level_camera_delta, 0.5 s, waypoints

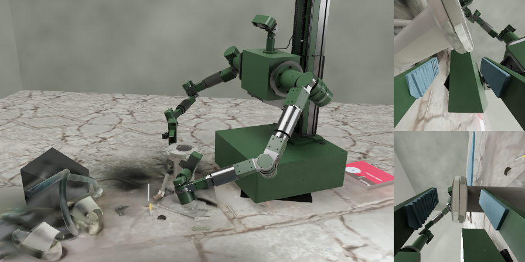R -129 737 1858, 1 0 -100, -1 100 0, 64. L -9 743 1602, 20 19 96, 43 -90 9, 65. Camera 1008, 0 34 94, 100 0 0

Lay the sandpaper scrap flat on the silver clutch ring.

R500500500500500500501 L471519484482538553495
